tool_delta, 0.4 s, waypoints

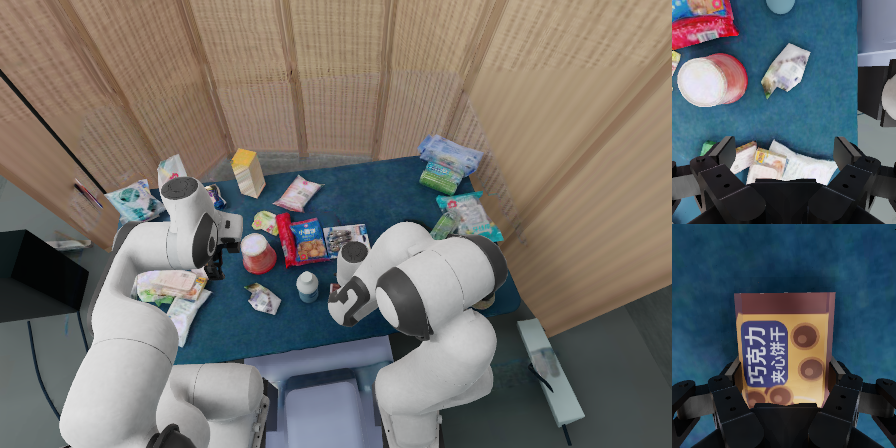R 50 1178 413, 0 100 0, -7 0 -100, 65. L -302 902 409, -1 100 -2, 4 -2 -100, 85. Camera 1200, 0 86 50, 100 0 0

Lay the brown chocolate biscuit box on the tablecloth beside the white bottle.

R493493504500500500460
